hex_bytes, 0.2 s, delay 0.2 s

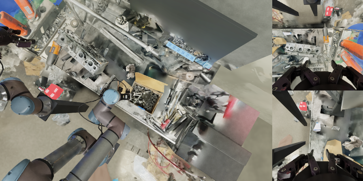R -133 1065 83, -2 100 6, 49 -5 87, 50. L -554 749 366, 28 86 42, -84 1 55, 88. Camera 1170, 0 99 12, 100 0 0

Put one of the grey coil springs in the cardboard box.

63A73881078D7E07A26E6800800800800800800000
